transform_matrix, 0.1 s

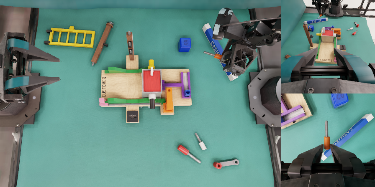R 116 -257 97, 8 18 -98, 93 -37 1, 13. L 23 216 248, 8 -93 -35, -100 -9 0, 40. Camera -130 10 673, 22 0 -98, 0 -100 0
right matrix: 0.363 0.928 0.081 0.116 0.910 -0.372 0.185 -0.257 0.202 0.006 -0.979 0.097; gripper: 0.013
left matrix: 0.028 -0.996 0.083 0.023 -0.352 -0.088 -0.932 0.216 0.936 -0.003 -0.353 0.248; gripper: 0.040

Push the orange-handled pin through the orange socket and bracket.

right matrix: 0.201 0.979 0.041 0.057 0.962 -0.205 0.180 -0.222 0.184 0.004 -0.983 0.097; gripper: 0.000
left matrix: 0.028 -0.996 0.082 0.023 -0.352 -0.087 -0.932 0.216 0.936 -0.002 -0.353 0.248
